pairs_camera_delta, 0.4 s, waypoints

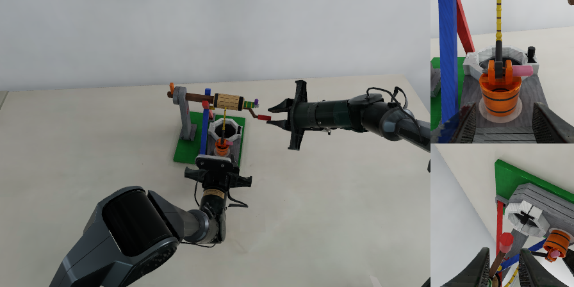R 148 -68 727, -65 -3 76, -13 99 -6, 27. L 17 38 757, 14 -62 77, 99 14 -6, 49. Camera 714, 0 -56 -83

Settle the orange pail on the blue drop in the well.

R: position x=+34 y=+4 z=-39 rotation rx=-0.3 ry=-0.2 rz=+0.1 grip=+1 | L: position x=-7 y=+19 z=-35 rotation rx=+0.3 ry=+0.1 rz=-1.6 grip=+1
